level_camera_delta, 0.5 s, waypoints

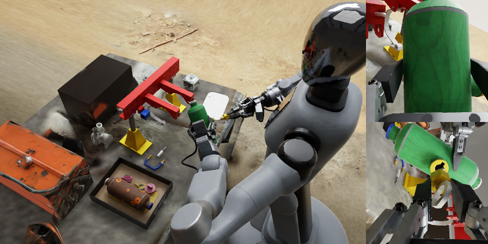R 204 960 879, -91 16 -38, -22 -97 12, 24. L 78 953 849, -11 21 97, 93 -33 18, 76. Camera 1189, 1 75 66, 100 -1 0

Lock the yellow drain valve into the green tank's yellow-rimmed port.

R486498498500500501476 L500501500500500500459
